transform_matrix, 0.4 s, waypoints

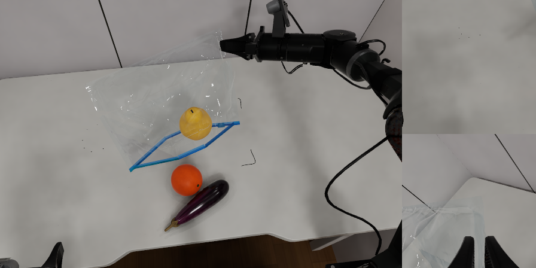R 495 -87 269, 38 90 -22, 66 -44 -61, 7. L 104 298 253, 82 -4 -57, -5 -100 -1, 100. Camera 4 30 751, 49 -6 -87, -12 -99 0
right matrix: 0.641 0.664 0.385 0.495 -0.085 -0.437 0.896 -0.087 0.762 -0.607 -0.224 0.269; gripper: 0.007
left matrix: 0.564 -0.052 0.824 0.104 -0.041 -0.999 -0.035 0.298 0.825 -0.014 -0.565 0.253; gripper: 0.100

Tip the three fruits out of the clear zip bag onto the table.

right matrix: 0.645 0.631 0.431 0.487 -0.107 -0.484 0.869 -0.120 0.756 -0.607 -0.245 0.269; gripper: 0.000
left matrix: 0.564 -0.052 0.824 0.104 -0.041 -0.999 -0.036 0.298 0.825 -0.014 -0.565 0.253
